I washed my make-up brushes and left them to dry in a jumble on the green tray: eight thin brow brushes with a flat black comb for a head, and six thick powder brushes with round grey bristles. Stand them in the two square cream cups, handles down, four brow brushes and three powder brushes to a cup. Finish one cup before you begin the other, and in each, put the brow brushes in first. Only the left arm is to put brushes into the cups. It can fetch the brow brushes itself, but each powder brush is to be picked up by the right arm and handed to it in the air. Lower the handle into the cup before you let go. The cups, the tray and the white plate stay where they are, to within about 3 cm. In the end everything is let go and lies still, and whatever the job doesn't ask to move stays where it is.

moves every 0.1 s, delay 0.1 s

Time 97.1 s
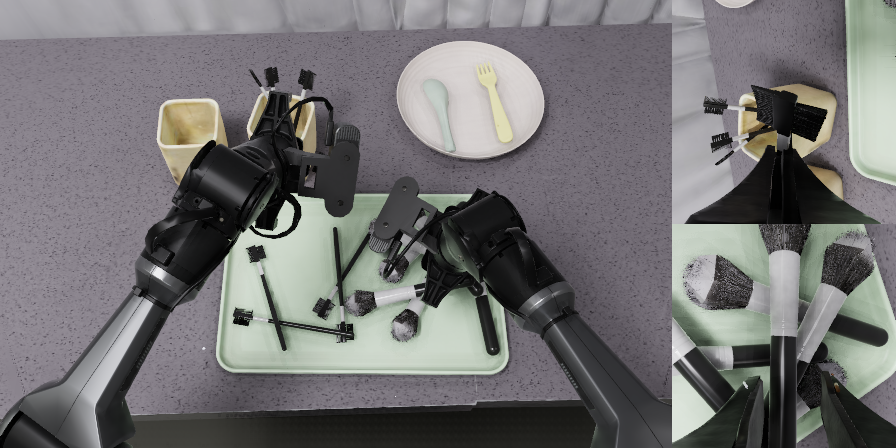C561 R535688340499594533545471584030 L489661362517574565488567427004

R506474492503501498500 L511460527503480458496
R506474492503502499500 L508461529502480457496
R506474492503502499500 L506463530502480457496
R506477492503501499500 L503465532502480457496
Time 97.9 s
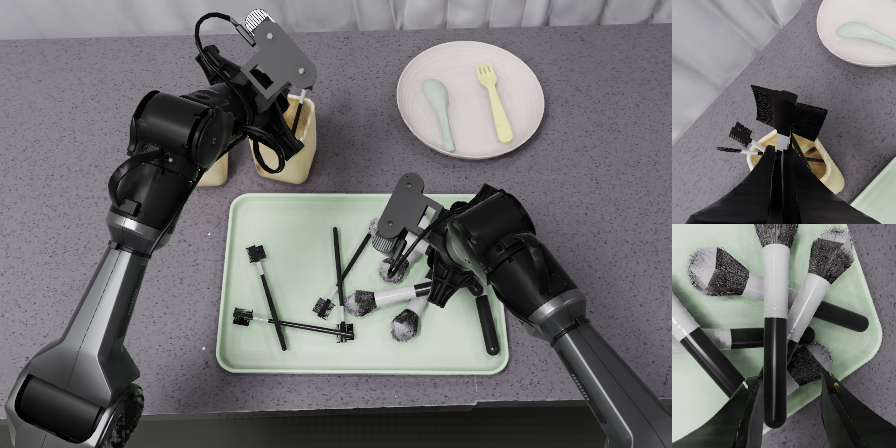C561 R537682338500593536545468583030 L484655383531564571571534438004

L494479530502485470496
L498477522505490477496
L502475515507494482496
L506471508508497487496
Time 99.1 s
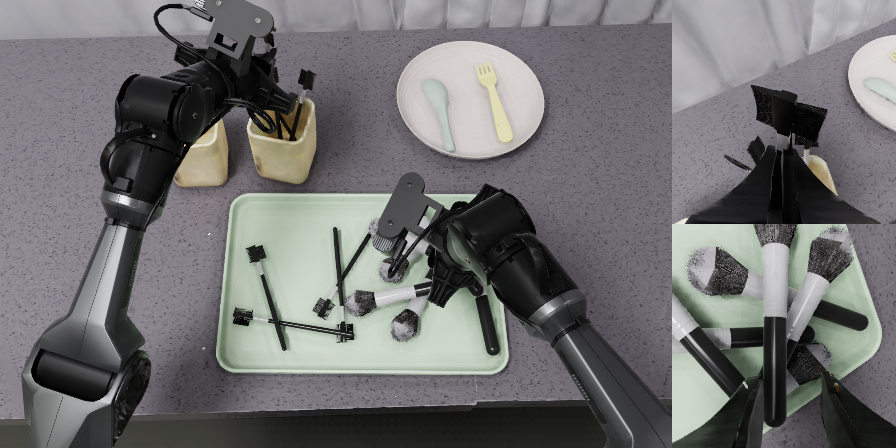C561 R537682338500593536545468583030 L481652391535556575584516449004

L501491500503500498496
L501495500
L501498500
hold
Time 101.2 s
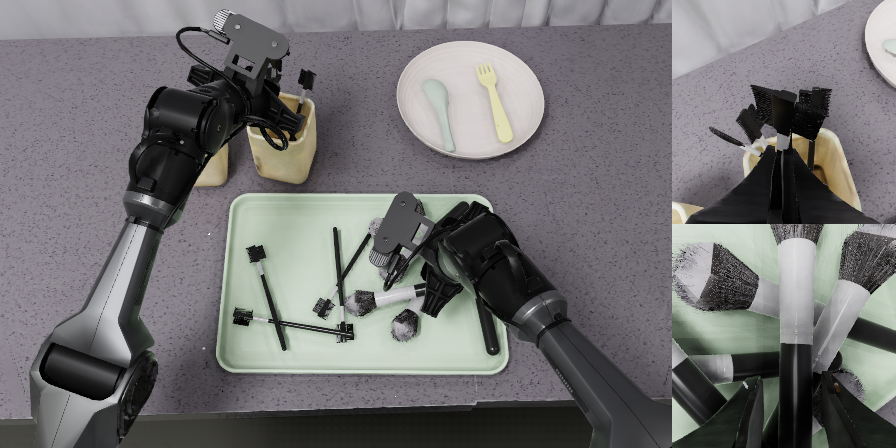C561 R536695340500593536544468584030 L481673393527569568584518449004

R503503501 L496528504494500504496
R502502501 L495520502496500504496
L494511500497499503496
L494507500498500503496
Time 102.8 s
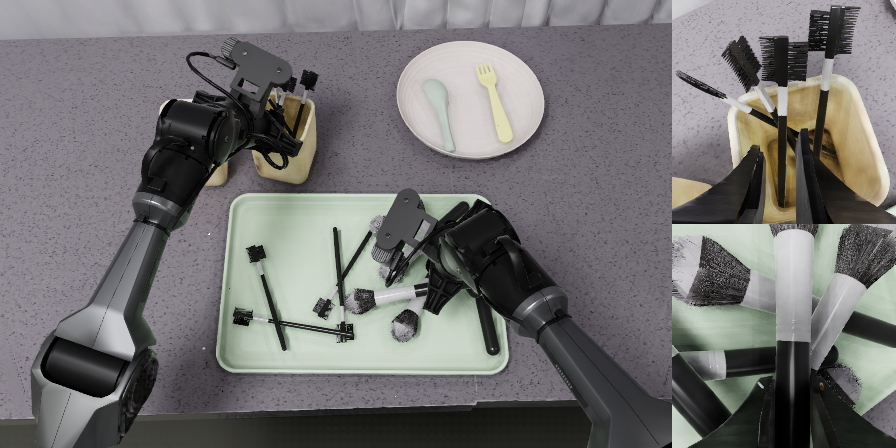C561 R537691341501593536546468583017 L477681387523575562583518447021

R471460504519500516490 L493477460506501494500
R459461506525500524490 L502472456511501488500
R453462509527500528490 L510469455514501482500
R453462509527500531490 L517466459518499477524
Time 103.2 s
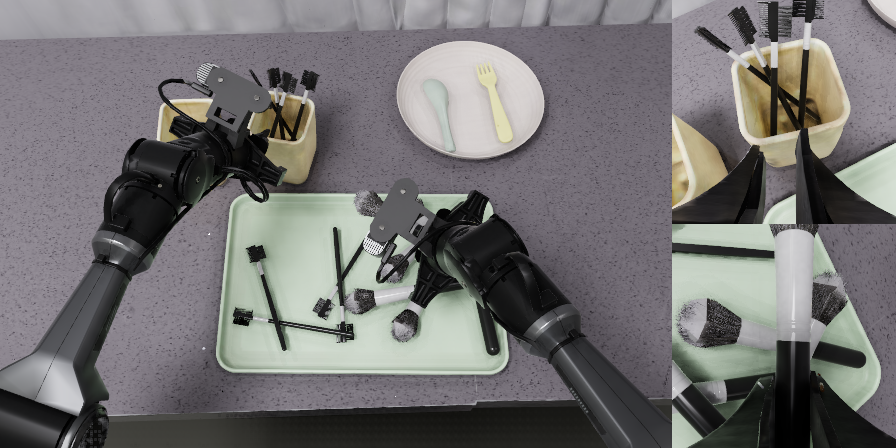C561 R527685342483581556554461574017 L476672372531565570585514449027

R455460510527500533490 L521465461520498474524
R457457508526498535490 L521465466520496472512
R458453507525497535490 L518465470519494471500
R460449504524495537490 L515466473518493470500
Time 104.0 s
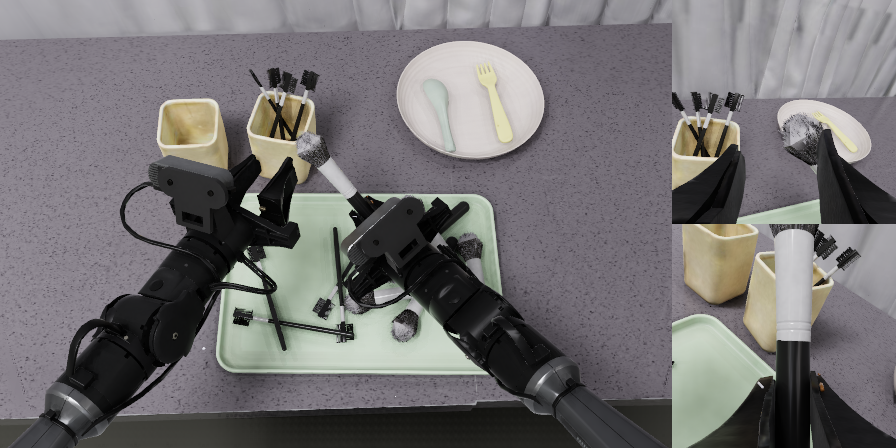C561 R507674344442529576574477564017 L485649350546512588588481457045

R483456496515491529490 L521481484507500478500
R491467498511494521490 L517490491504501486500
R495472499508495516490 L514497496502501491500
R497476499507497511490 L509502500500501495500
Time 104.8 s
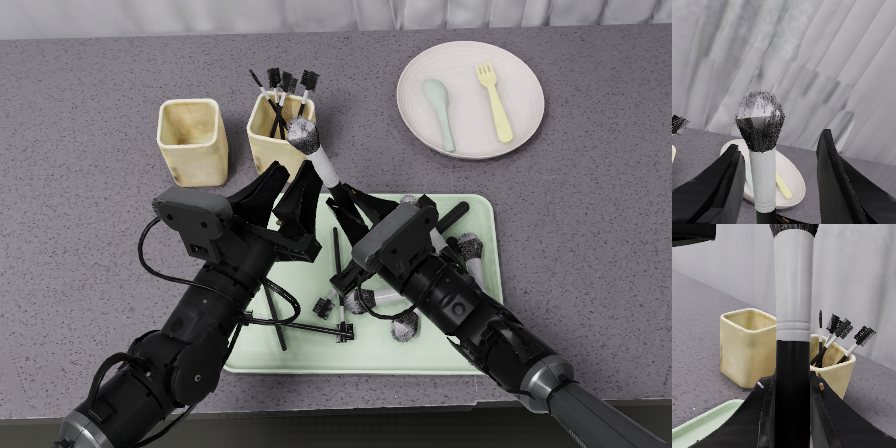C561 R502668344432507573572487568017 L490641344547497588581464455045

R500482500504500506490 L505506503
R500485501503500505490 L504506504
R500489501502500503490 L503507504
R500493500 L503506503
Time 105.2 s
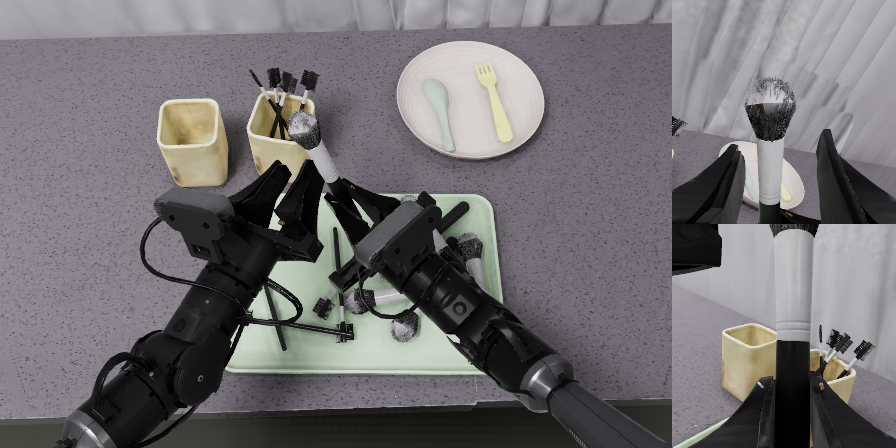C561 R502665344431501573572488568017 L491642345547496588582464455045

R501497500 L502503501
hold
hold
hold
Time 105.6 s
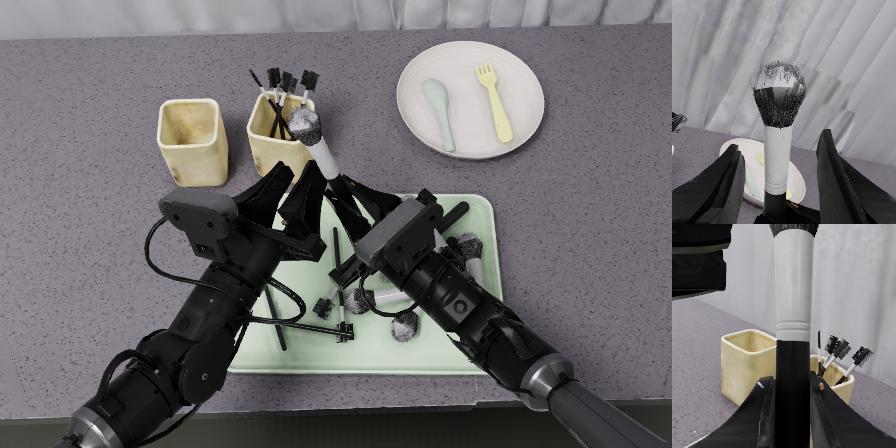C561 R502664345432501573572489568017 L491643345547497588581463455045

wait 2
L505499511
L510498522501500499500
L511497526
L509495525501499497500
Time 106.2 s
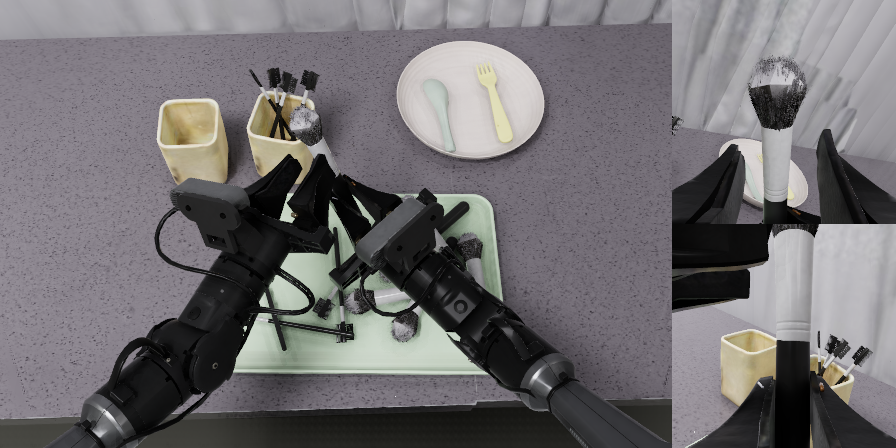C561 R502664345432501573572489568017 L495645351548497588582465454045

L504493518502499497500
L501491512502499498500
L498490507502499497500
L496489504502499497500
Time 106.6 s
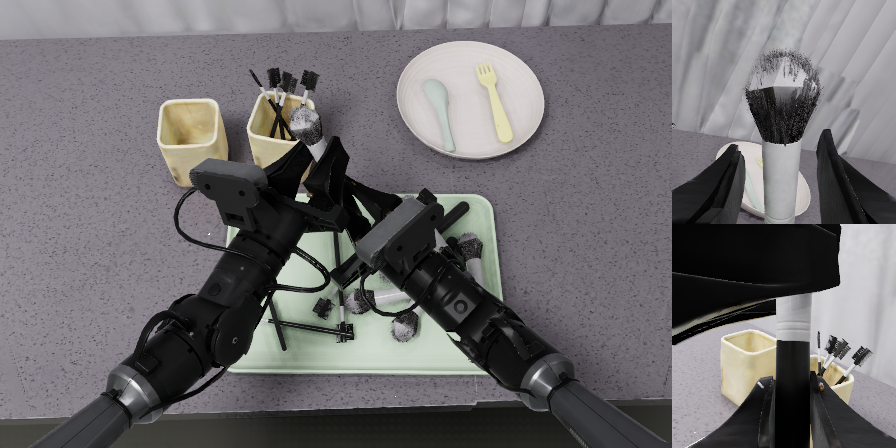C561 R502664344432501573572489568017 L497645355548497588582465454045

L495490502501499497460
L495489501501499497460
L495489501501499497470
L494490501501498498482
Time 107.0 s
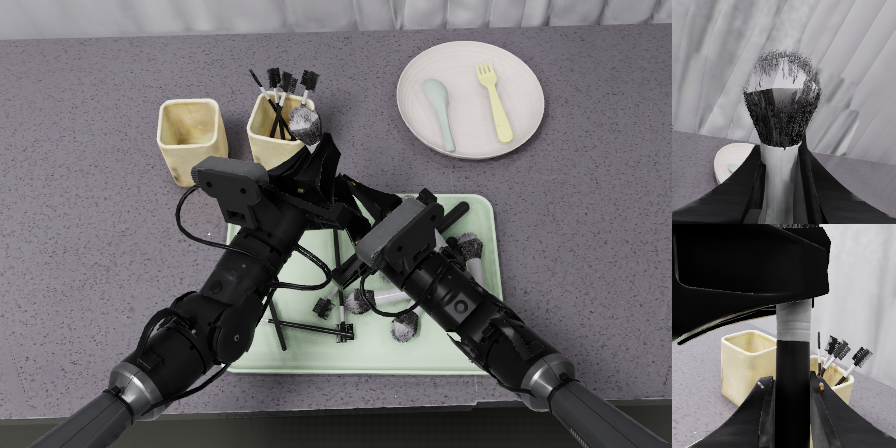C561 R502664344431501573572488568017 L497645355548497588582465454018

L495490501501498498482
L496491501501499498482
R500502500499500500520 L496492500
R499502500499500500520 L497493499
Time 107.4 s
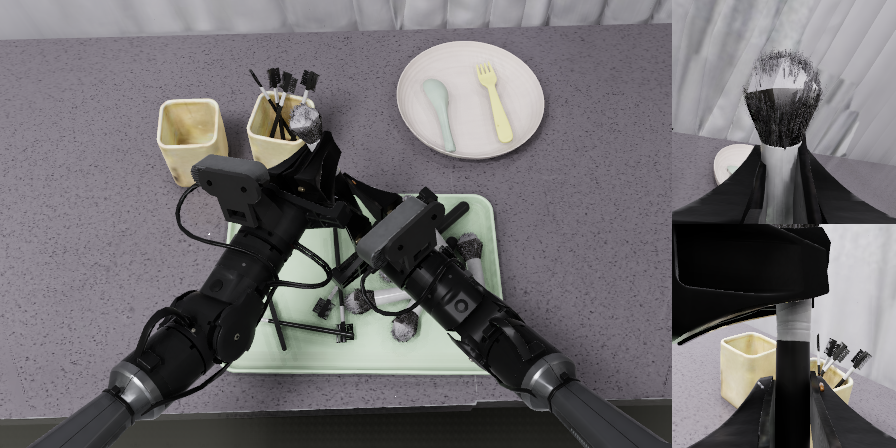C561 R502663345432500573572489568020 L497644355548497588582465454018

R499503500499500500515 L497494500
R499503500 L499497499
R500502500 L501500498
R500502500 L502501498
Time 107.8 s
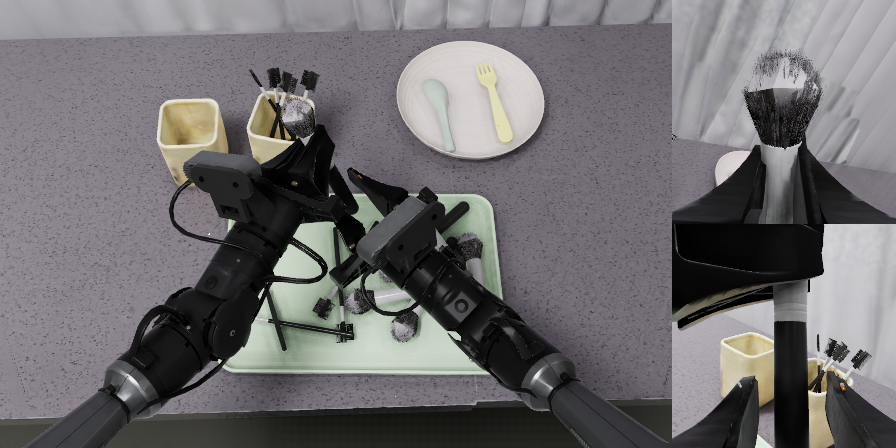C561 R502663345432500573572489568035 L496642356547495588582464455018

R500502500 L502501499
R504499495 L502502499
R508496490 L502502499
R516491480 L489485514505495508490
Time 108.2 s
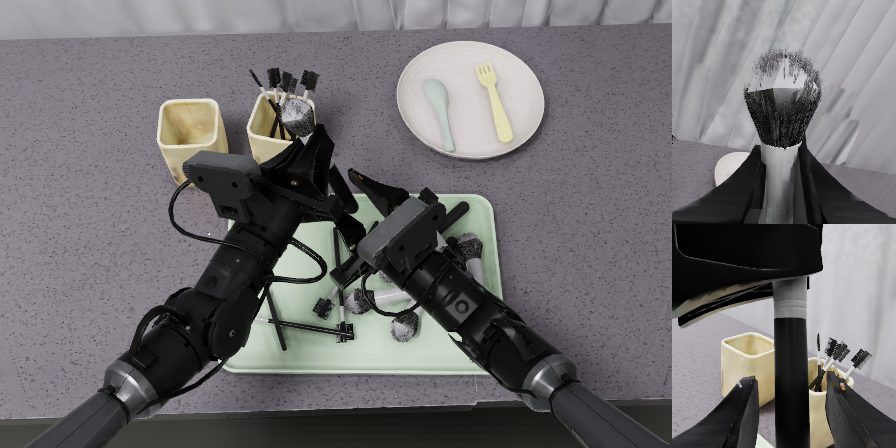C561 R503663343431500573572489568035 L496642356547495588582464455018

R522488474 L476468530510489516490
R520503482498504486493 L469465552512484523490
R516520493495508473493 L468477566510482526490
R513536502493509462500 L478506573504482524490
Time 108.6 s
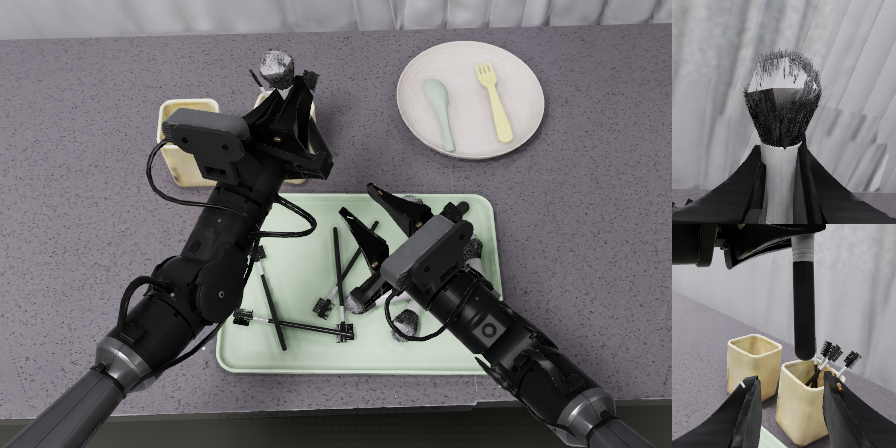C561 R510662336436512576573480565029 L486628372532488594594489467018

R511542504492508458500 L487527574500483521490
R512540503493504457500 L496538558496488515490
R515538502492501457500 L498538542495491510490
R517538500490497456500 L500525524497495505490
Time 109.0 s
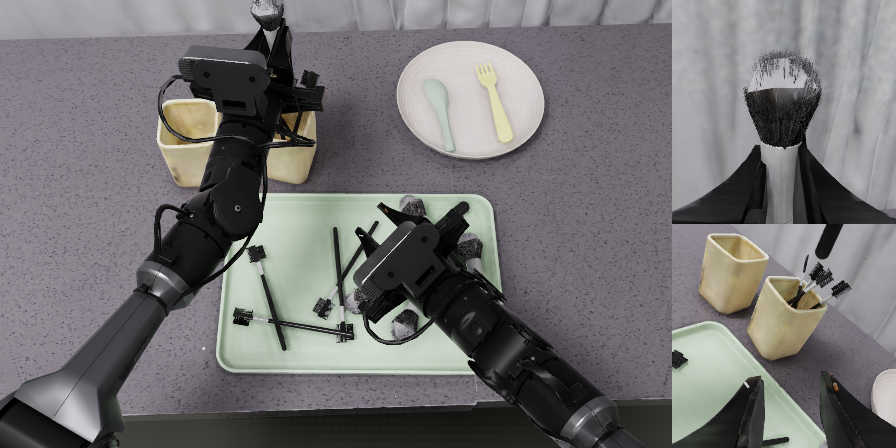C561 R514669336450539577564456563029 L484639390520494598598502480018

R517541496486494457500 L501513513498497503490
R518543493483491458500 L501503505
R520543491483490458500 L503497500
R523540490481487460500 L505495498500503502490
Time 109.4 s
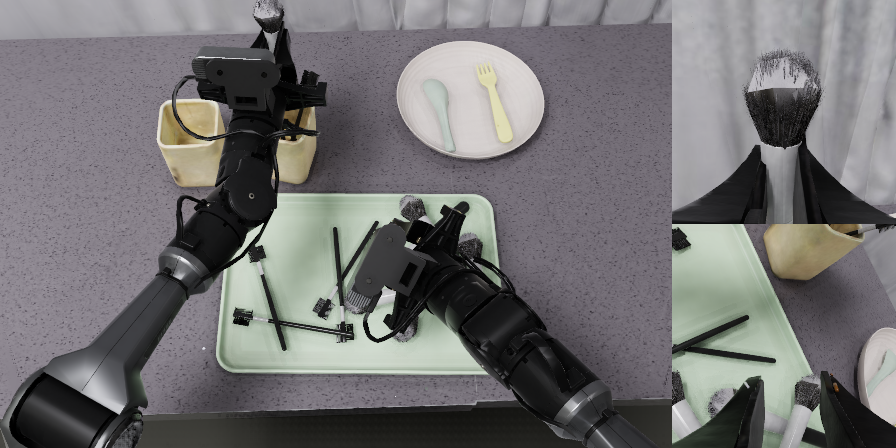C561 R520676335468568566535444575029 L483643393514496599599503486018

R526538489479486461500 L506496498500504502490
R530536488477484462500 L506496498500504502490
R534536488475484463500 L506496498500504502490
R533534489477487469500 L506497498500504502490
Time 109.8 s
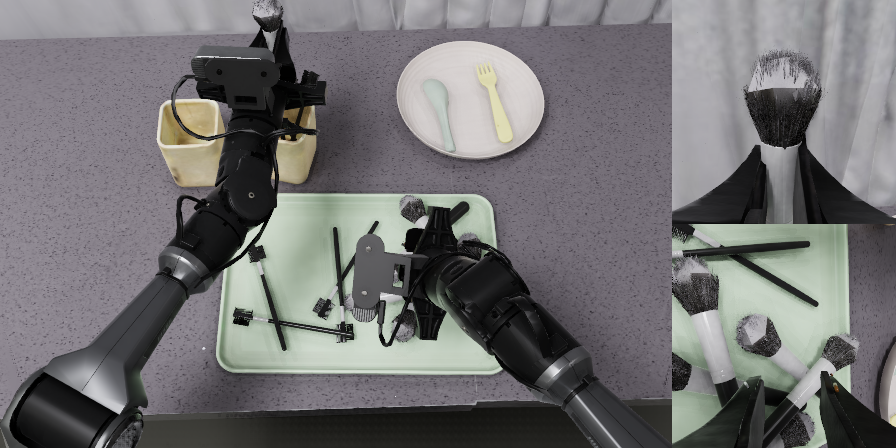C561 R527682333487587547500453588029 L483643393515496599599504485018

R531532490478489475500 L504498498500503501490
R524528492483494483500 L502497498
R519525493486497487500 L499497499
R514520493489500491500 L498497499
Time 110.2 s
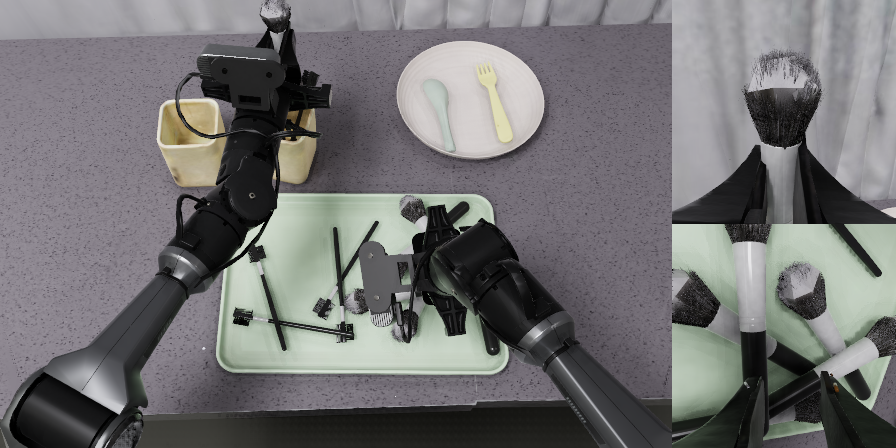C561 R532687334499594534484466593029 L485643393518497598598505482018

R512515492491500492500 L498497499
R511512491492501493500 L498498499
R511512491493501494500
R511512491493501494500
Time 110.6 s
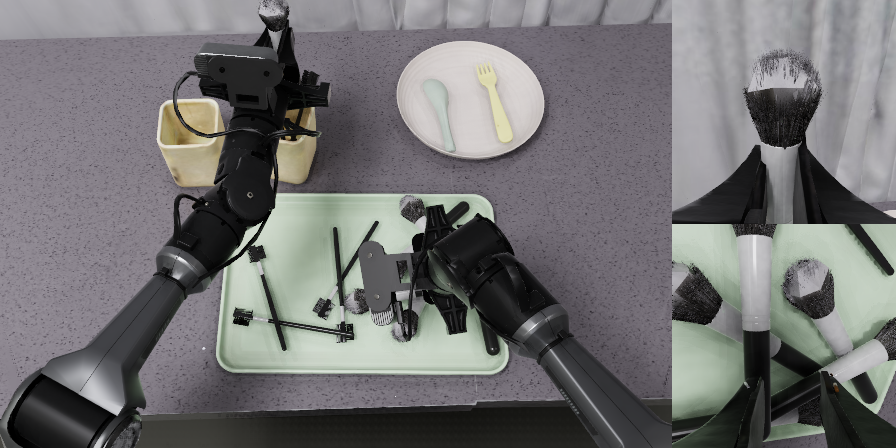C561 R532687334500595532483468593029 L484642393518496598598504482018

R511512491493501494500
R510511492493501494500
R509508494495501496500
R506504497498500497500
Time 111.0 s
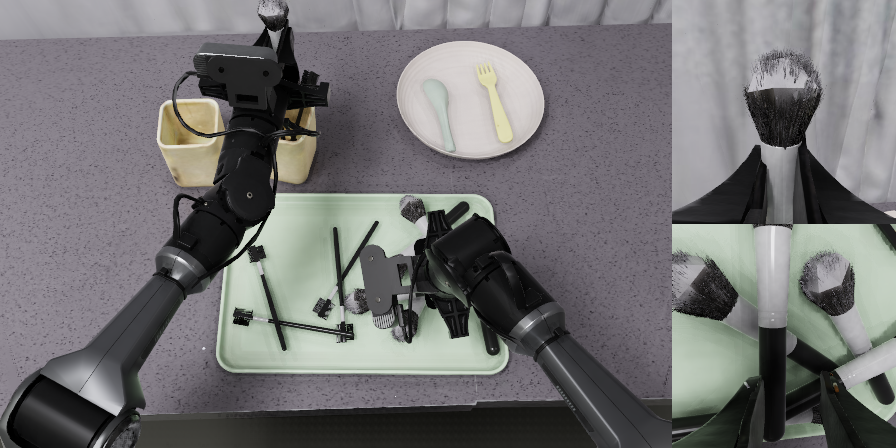C561 R533690332503596527483474595029 L484642393518496598598504482018

R504501499
R502501499
R502501499
hold
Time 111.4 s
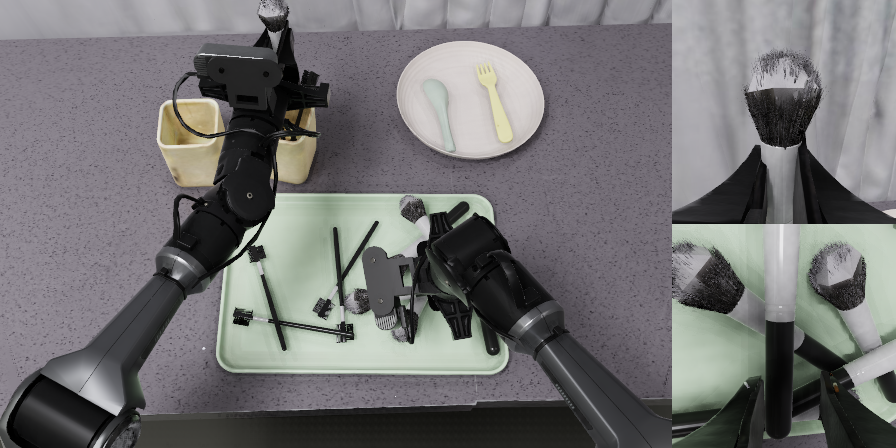C561 R534690332505596527483474595029 L484643393518496598598504482018

hold
hold
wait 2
R500511501 L500512499499500500490
R501524502 L500524499498500500490
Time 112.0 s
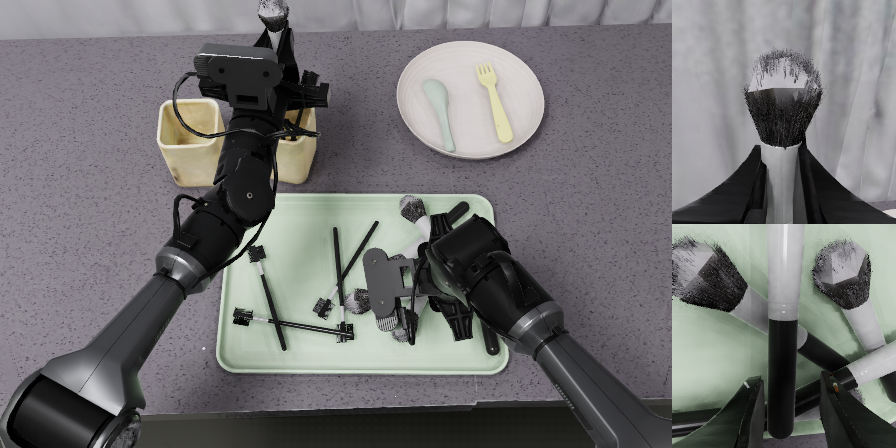C561 R535691332505596526482475595029 L484643393518496598598504482018

R500524504 L501536499497500501490
R499518506 L501541499497500501490
R499509506 L502541500497500501490
R499505504 L503541501
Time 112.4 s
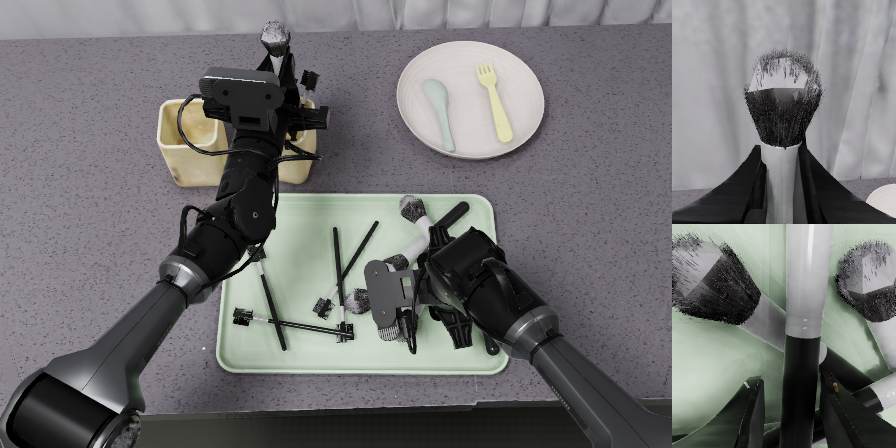C561 R535697332505596527481475595029 L484657392519502598598505481018

R500503503 L503540501497499501490
R500503503 L503540501
R499502503 L503533501498499501490
R499502503 L503526500
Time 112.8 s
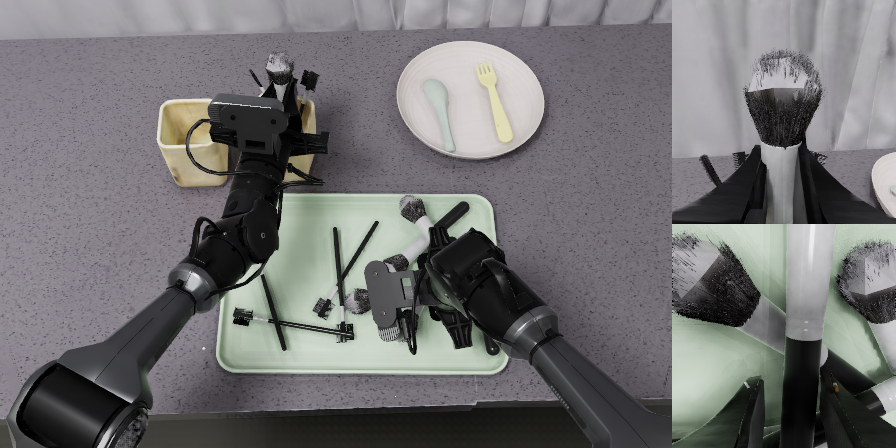C561 R535697332505596527481475595029 L484669392518506598598505481018

R499502503 L503519500
R499502502 L503513500
L503508501
L502505500
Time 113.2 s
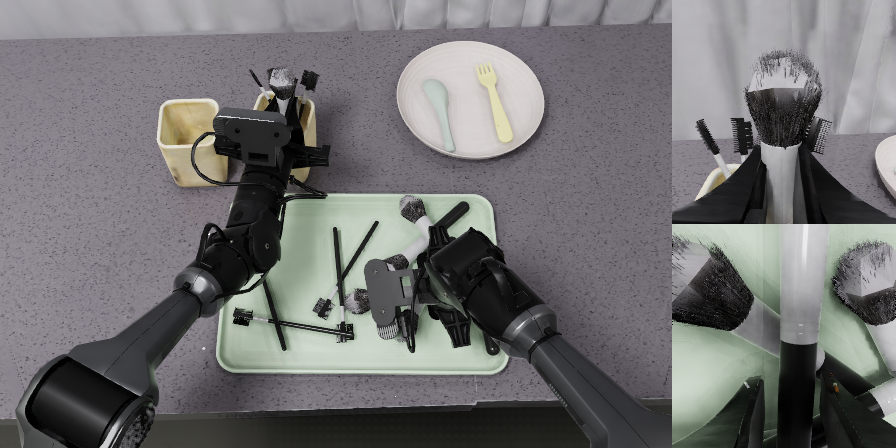C561 R535698333505596527482474595029 L484673392519507598598505481018

R500500500500500500471 L502503500501499500518
R500500500500500500471 L502502500501499500518
R500500500500500500484 L502501500501499500514
R500499500500500500484 L502502500
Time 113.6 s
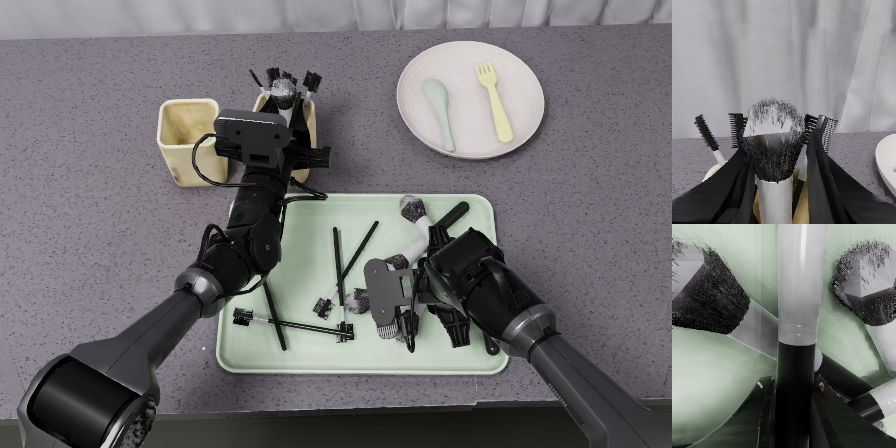C561 R535698333505596527482474595017 L484673391519507598598505481034

R500499500500500500484 L501502501
L500502501
hold
R500495500 L499498496
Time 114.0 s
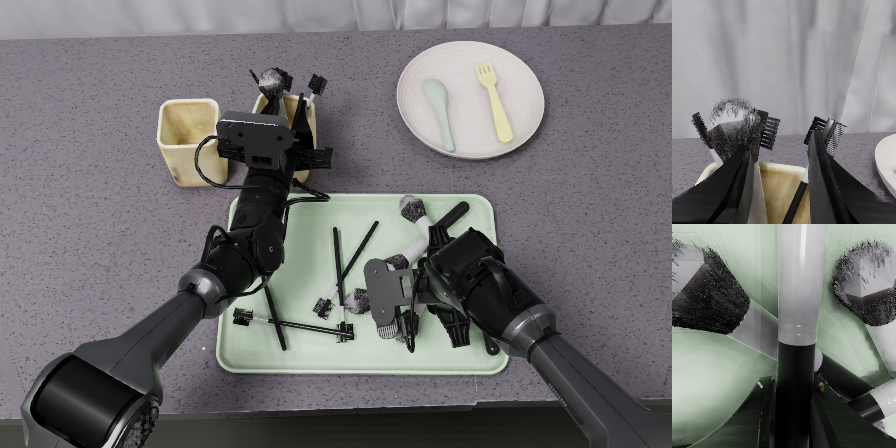C561 R535698333505596527482474595017 L485673391518506598598505482035

R500491500 L498497491
R501480500 L497495482
R501470499 L495490475
R495463500501504511490 L483484470498500498500
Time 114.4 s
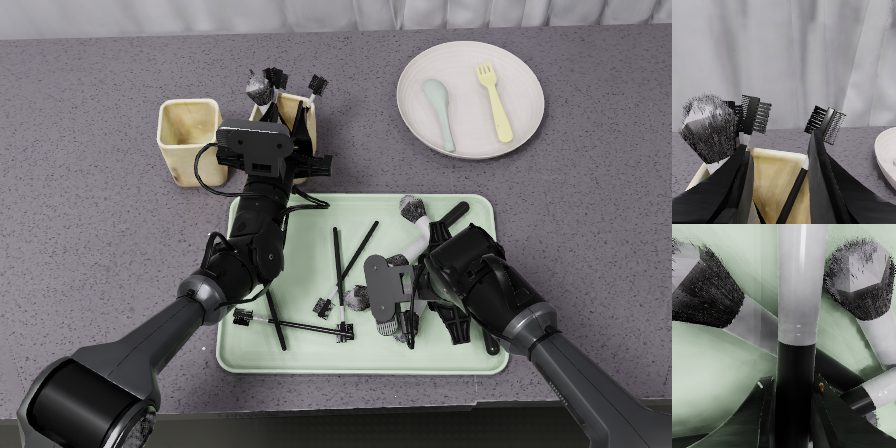C561 R535693334505596527483474595017 L484673386518507598598506482035

R489461501501507522490 L471482468495500495500
R480466502499510531490 L461484467489501492500
R473470504498511536490 L456490468484502490500
R466472508497511538490 L463495465480504489511
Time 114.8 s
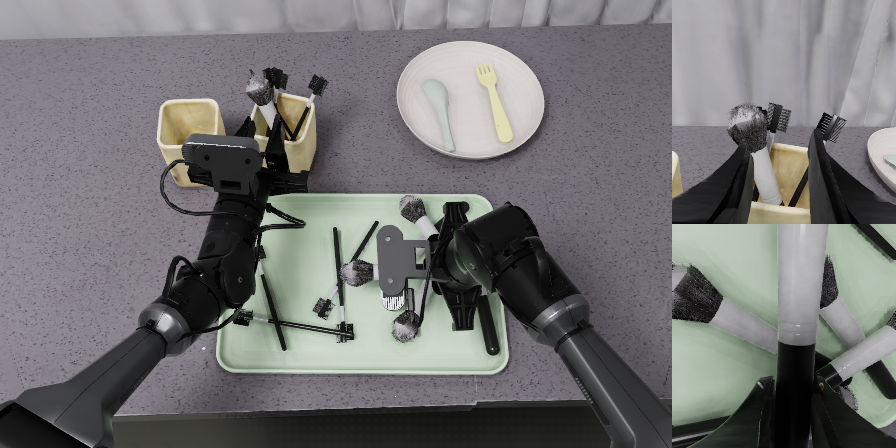C561 R532686335481595525504476597017 L472665375519514597598496481037

R462470512497511539490 L473498461477507487511
R460466514498510540490 L497495459478512487505
R458463517498510541490 L514493459480516486500
R456460521498508542490 L529490463484518487500
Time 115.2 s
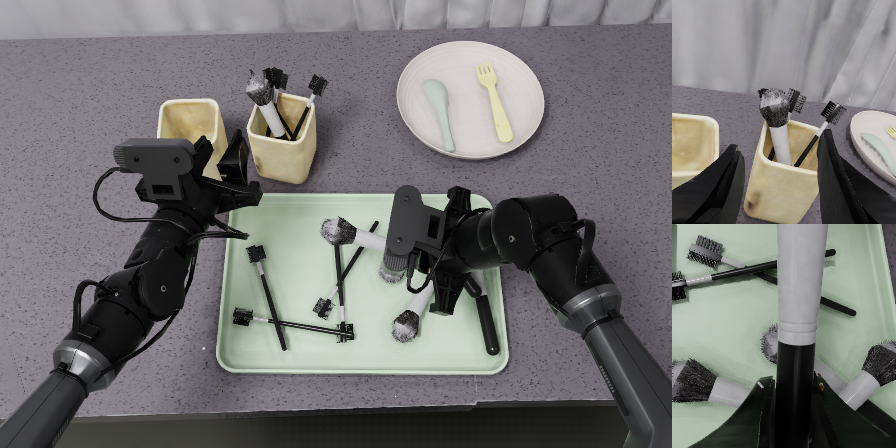C561 R523681338450583525524485596017 L470659362533528590594478472045

R455457523497507543490 L537486468488519488500
R454452524498506544490 L542481473493520489500
R454447525499505545490 L546479474495521490500
R458450520501503539490 L543483477496519492500
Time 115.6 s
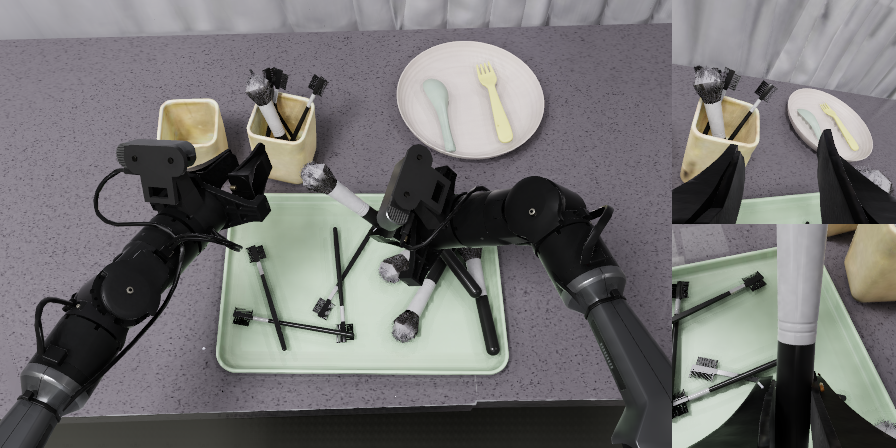C561 R511675346424559526533501594017 L480650354551527582585467458045

R463453516502501534490 L538488480496516493500
R472460509503500525490 L528495485496512495500
R477465503503498520490 L522500489496510496500
R482469499502498515490 L517504492495508497500
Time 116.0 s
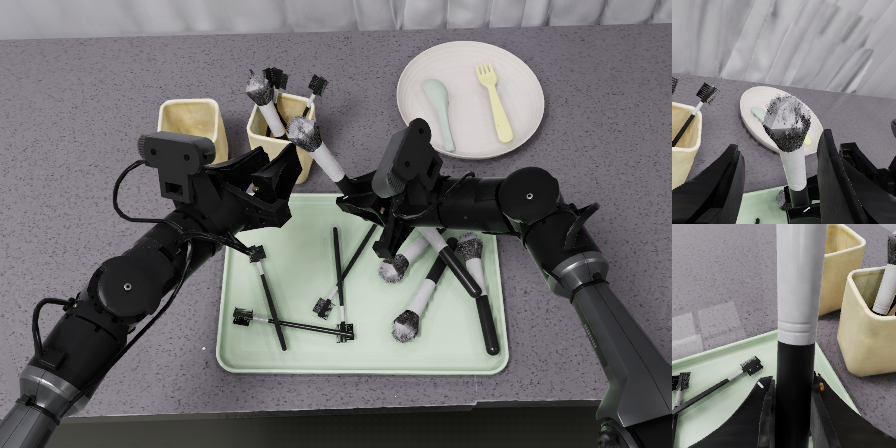C561 R505671350415544528534506594017 L486646351558524578580466451045

R486471497502498512490 L514506493495507497500
R489473496501499511490 L513507494495506497500
R490473495501499510490 L512508494495506498500
R490473495501499510490 L512509494495506498500
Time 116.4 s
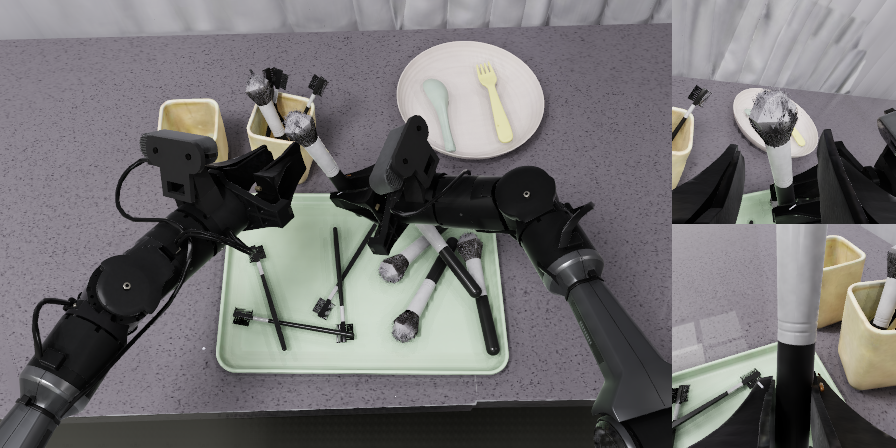C561 R505671350414543528534506594017 L487645351559523578579465450045

R490474494501499510490 L511509494494506498500
R491476495501499509490 L510508495495505498500
R494480496501499507490 L507507497496504499500
R497484497501500505490 L504506500497502499500
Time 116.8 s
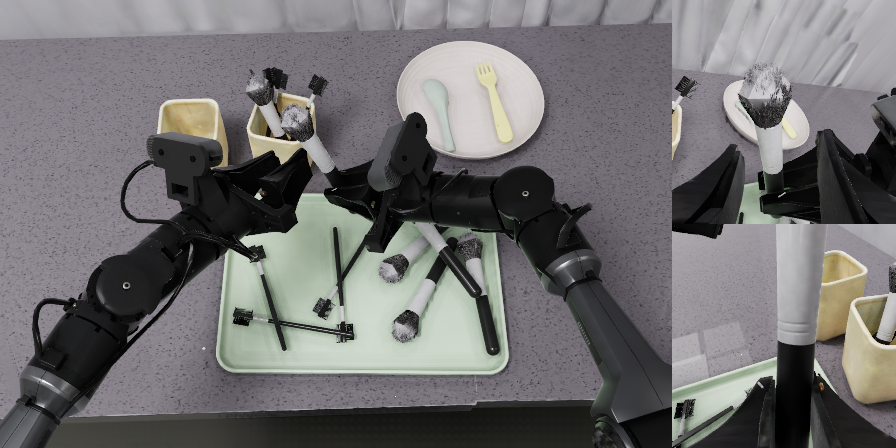C561 R503668350412538528534507594017 L489646349562524574577463448045

R498490498501500503490 L502504501
R499495498 L501502502
hold
hold
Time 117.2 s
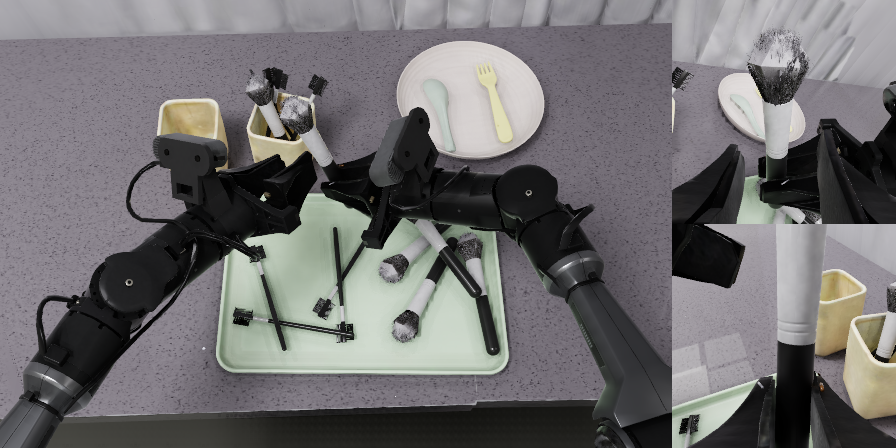C561 R502665350411535529533507594017 L490647350563525573576461448045

hold
hold
L505498511
R500500499 L511496522
L513496525
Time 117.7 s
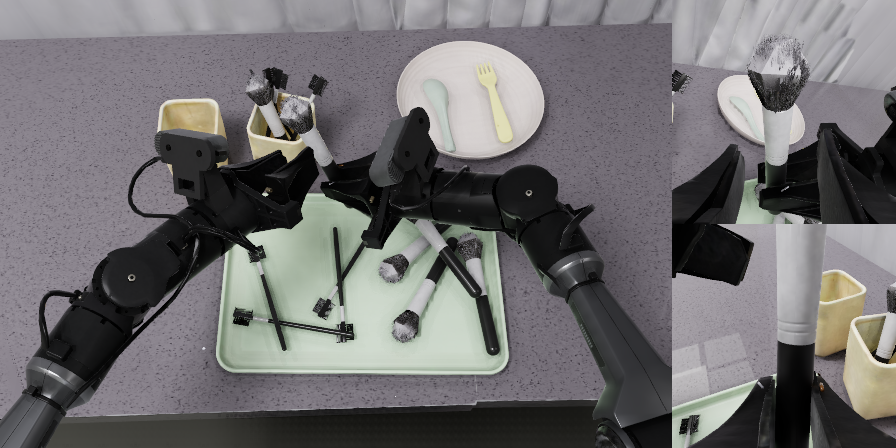C561 R502665350411535529533507594017 L491646353563525573576461448045

L512496523
L509496514
L507496508
L504495502
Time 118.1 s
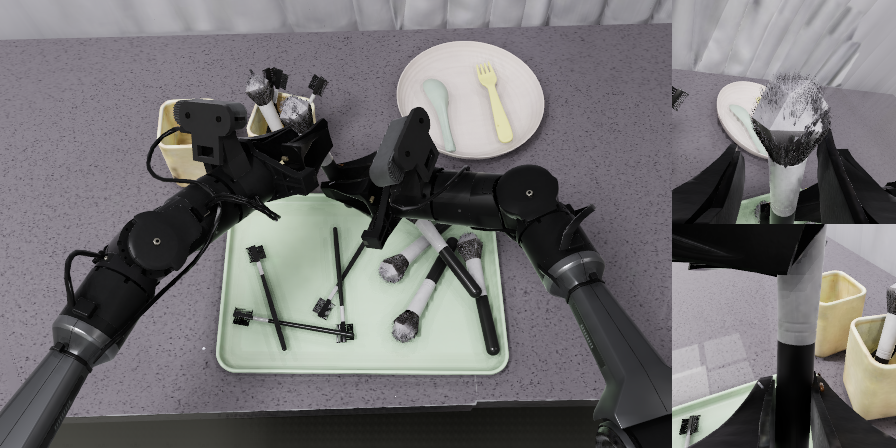C561 R502665350411535529533507594017 L494647360563527573576460449045

L502495500
L501494498503500500460
L501495498503500500460
L500495498503500500469
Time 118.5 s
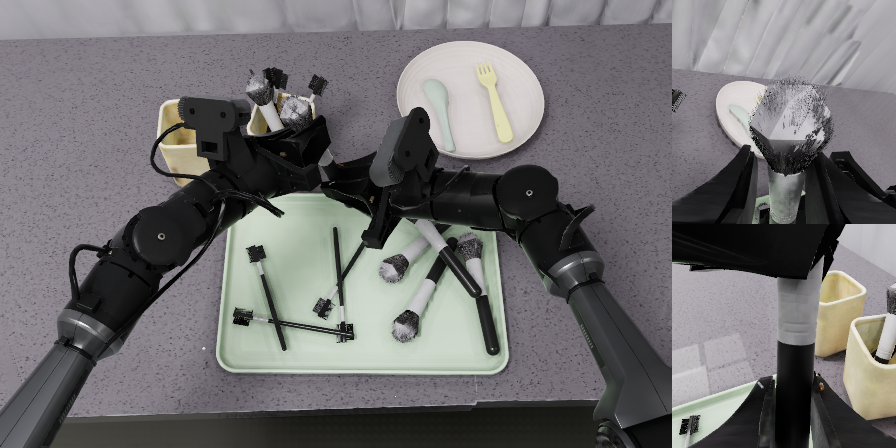C561 R502665350411535529534507594017 L495646360564526572576461448018

L498495499502499500482
L498496499502499500482
L499496499502499500482
R500500500500500500520 L498496500
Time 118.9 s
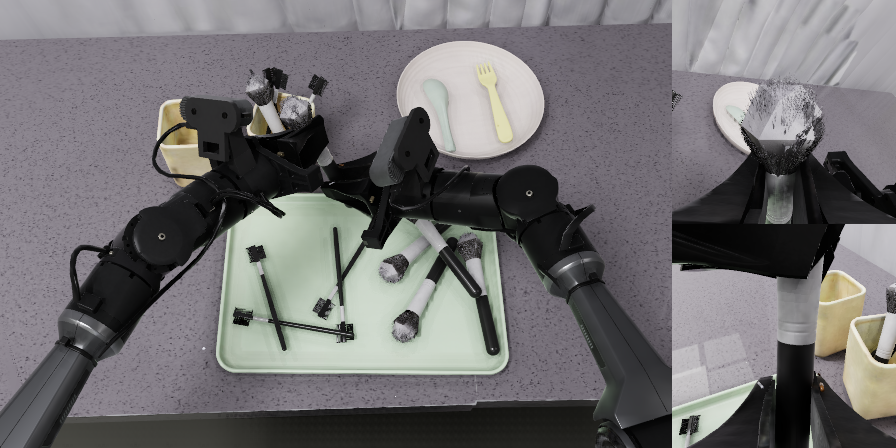C561 R502665350411535529534507594018 L495646360564526573576461448018

R500500500500500500520 L499497500
R500500500500500500515 L499497500
L500497499
L500497498
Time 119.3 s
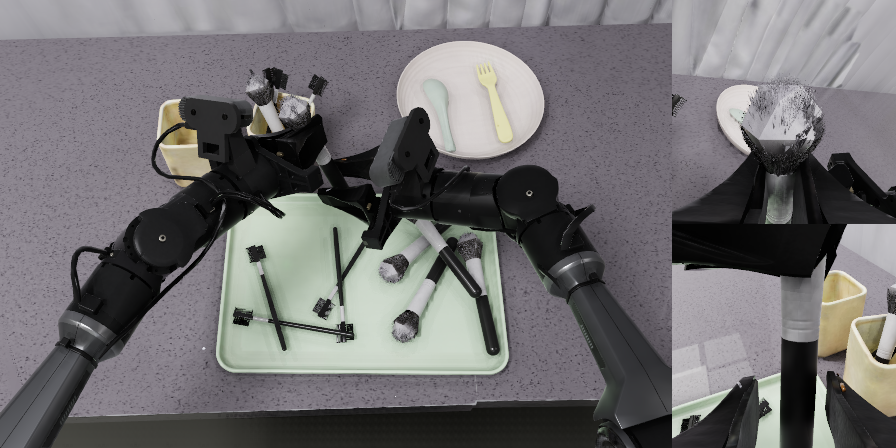C561 R502665350411535529533507594035 L495646360563526573576462448018

L500498499
hold
R506497498
R512494496
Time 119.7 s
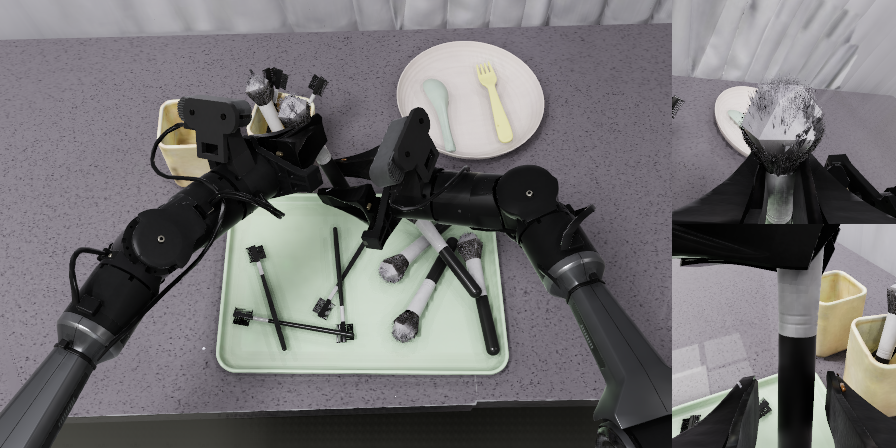C561 R502664349411534529533507594035 L495645360563525573576462448018

R525489493 L486483511505498508490
R535487491 L471466523511496515490
R538507494494505489493 L464464542514494522490
R537527497488509479493 L463475558513491526490
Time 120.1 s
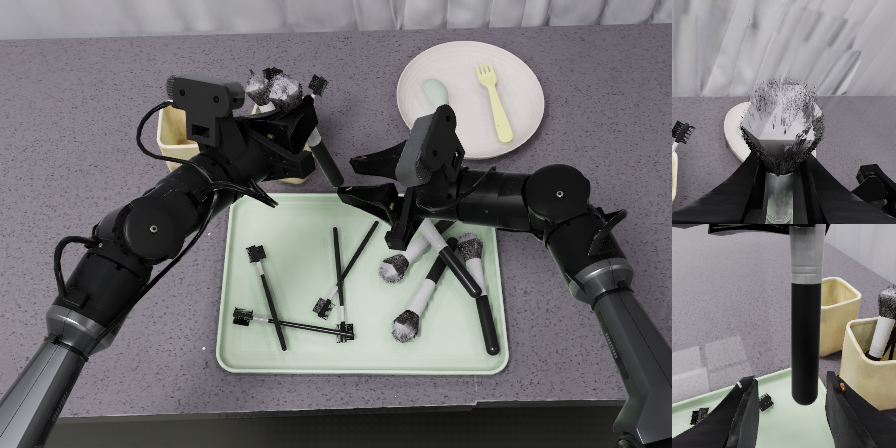C561 R511659346411536530534506594032 L489635365559524577581477446018

R535544500483513472500 L476498569508490524490
R535550502481516470500 L488514573504490521490
R535548502482519470500 L498521560502492514490
R536546502484520470500 L504522545501494509490
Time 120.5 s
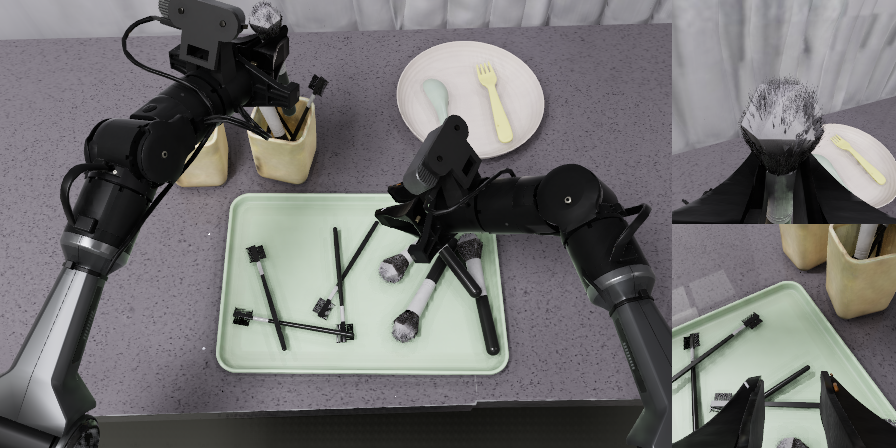C561 R522672343435571528551513585029 L485640389545534583588502452018

R537543501487522471500 L506511526502497504490
R540541501488523470500 L506499514504498501490
R543538501491525470500 L501490506505498500490
R544537501492525469500 L498484503506498500490
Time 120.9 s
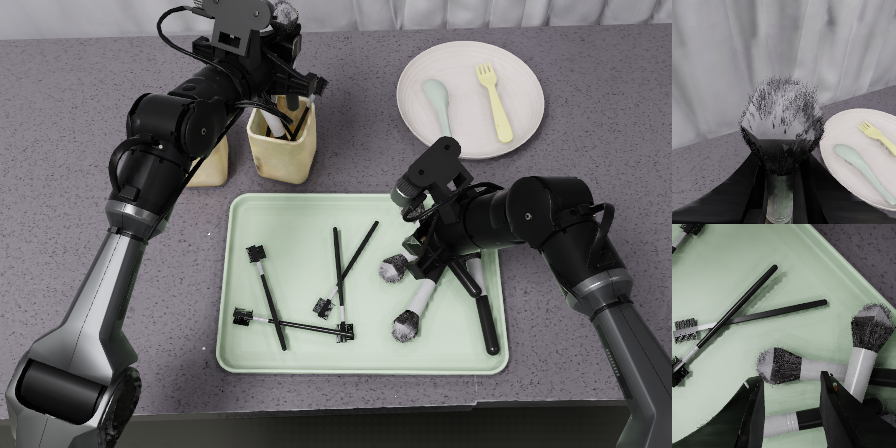C561 R529681339463589526569508572029 L488647394543538582588503452018

R539533503495521473500 L496482502506498499490
R533530504496517477500 L496483501506498499490
R525525507498510482500 L496484501505498499490
R519523508499506486500 L496485501505498499490
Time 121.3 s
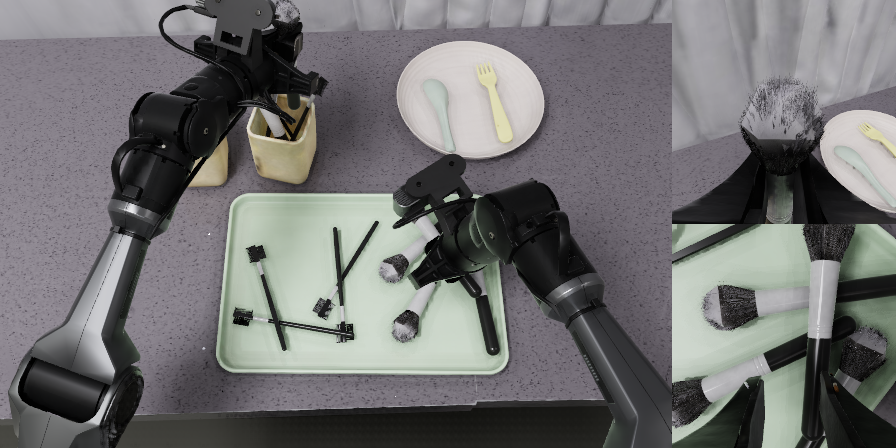C561 R535687336487597523583498556029 L488646394543537582588504453018

R515517510501503489500 L497485501505499499490
R514514510502501491500 L498486501505499499490
R513512510502500492500 L498489500504500500490
R513511510502500492500 L499492500
